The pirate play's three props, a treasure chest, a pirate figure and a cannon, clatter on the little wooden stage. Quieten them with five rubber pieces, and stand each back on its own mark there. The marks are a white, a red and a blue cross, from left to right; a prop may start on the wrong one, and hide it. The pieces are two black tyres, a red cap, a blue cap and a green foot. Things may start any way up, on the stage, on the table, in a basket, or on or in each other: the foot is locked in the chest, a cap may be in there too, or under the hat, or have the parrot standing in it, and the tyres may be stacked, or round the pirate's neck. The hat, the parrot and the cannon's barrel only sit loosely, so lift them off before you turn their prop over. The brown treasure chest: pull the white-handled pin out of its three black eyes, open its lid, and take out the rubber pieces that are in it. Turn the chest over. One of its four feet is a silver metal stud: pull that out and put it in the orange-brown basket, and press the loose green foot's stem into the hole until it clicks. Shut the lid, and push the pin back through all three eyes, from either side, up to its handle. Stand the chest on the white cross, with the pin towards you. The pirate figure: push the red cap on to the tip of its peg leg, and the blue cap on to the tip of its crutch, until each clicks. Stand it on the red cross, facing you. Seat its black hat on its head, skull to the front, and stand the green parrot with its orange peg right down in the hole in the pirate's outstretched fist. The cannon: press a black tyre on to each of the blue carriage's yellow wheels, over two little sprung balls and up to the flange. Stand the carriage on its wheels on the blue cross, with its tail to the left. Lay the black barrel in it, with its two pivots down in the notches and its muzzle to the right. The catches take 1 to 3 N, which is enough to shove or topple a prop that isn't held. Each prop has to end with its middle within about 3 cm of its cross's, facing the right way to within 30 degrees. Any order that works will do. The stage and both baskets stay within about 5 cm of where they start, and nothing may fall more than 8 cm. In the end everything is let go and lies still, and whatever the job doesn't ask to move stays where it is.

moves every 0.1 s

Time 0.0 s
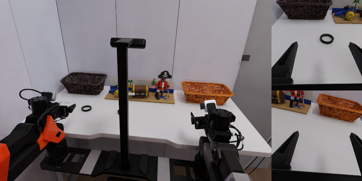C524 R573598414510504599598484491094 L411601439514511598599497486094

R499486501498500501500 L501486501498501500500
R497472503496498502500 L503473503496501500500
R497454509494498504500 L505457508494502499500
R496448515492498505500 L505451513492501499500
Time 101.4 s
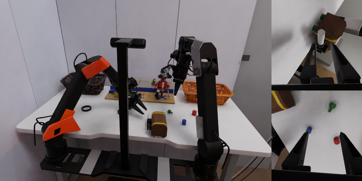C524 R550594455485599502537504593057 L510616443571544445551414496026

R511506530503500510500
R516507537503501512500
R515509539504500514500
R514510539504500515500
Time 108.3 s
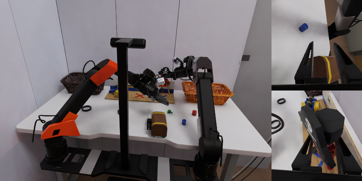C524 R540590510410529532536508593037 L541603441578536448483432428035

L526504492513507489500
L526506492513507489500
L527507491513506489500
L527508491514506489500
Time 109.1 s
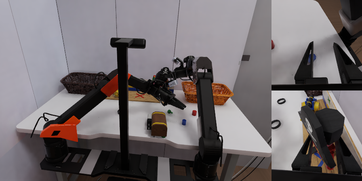C524 R540590510410529532536508593037 L560605434580529447453475415035

L520516493510502491500
L516516494509502493500
L509511496505501497500
L506511499502500499500
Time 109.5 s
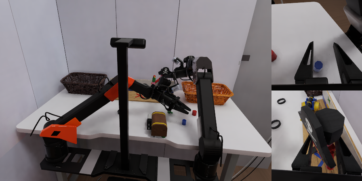C524 R540590510410529532536507593037 L565609432581527448450487415035

L504511500502500499500
L504512499502500498500
L504512499
L503512498502500500500
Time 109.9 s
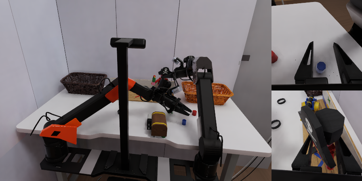C524 R540590510410529532536507593037 L566611432582526448449490415035

L503513499
L503511498501500499500
L502508499
L501506499
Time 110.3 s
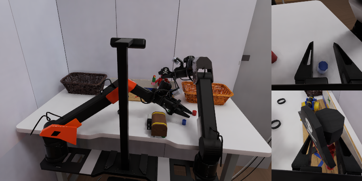C524 R540590510410529532536507593037 L567614432582526449449492414035

L501504499
L501503499
L501504499
L501504499
L501503500
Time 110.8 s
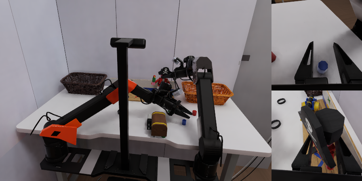C524 R540590510410529532536507593037 L567615432582526449449492414035

L500501500
hold
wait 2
L500508500501498500500
L500515500501496500500
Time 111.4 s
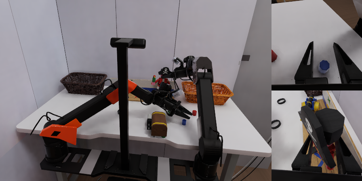C524 R540590510410529532536507593037 L567616432583526451451493413035

L499517499499496501500
L499515498
L499512499
L499510499
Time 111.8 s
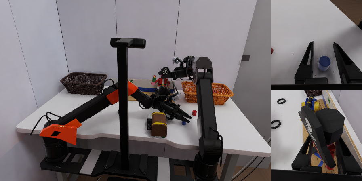C524 R540590510410529532536507593037 L567621432584526453453493412035

L499512499
L500510500
L500509500
L499509500
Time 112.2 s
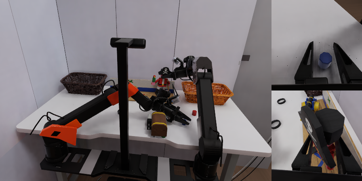C524 R540590510410529532536507593037 L567624432584526453453493412035

L499509500
L499507500500500500465
L499505500500500500465
L499503500500500501478
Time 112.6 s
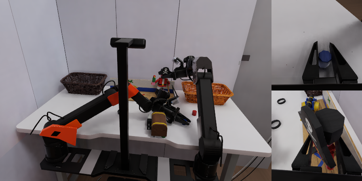C524 R540590510410529532536507593037 L567625432584526453453493412021

L499503500500500501481
L500503500500500501481
L500502500499500501481
L499503500
L499503500
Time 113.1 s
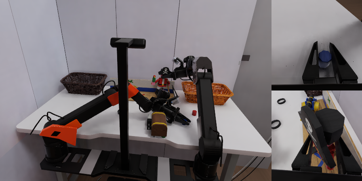C524 R540590510410529532536507593037 L567625432584526453453493412020

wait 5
L500494500
L500488500
L500482500
L501477501
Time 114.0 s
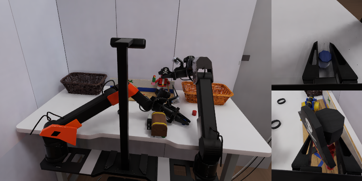C524 R540590510410529532536507593037 L566625431583528452453490412020

L501479501
L501483501502500497490
L501488500
L501490500
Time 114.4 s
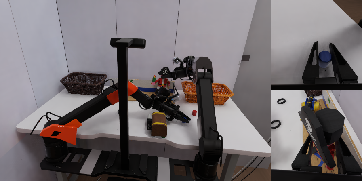C524 R540590510410529532536507593037 L566622432584527453453491412020

L501490501
L501490500
L501492500
L501495500
